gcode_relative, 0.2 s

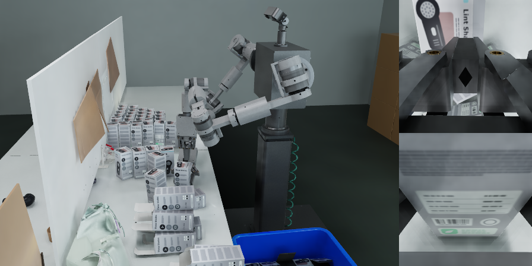R 416 78 52, 21 81 -54, 97 -25 0, 69. L 398 109 207, 1 0 -100, -97 25 -1, 0. Camera 502 1778 935, -9 -94 -34, -100 10 0

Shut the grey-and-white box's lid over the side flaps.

T1 G91 G1 X0.0 Y0.0 Z0.0 A0.0 B0.0 C0.0 S65.2
T2 G91 G1 X-3.9 Y5.6 Z6.9
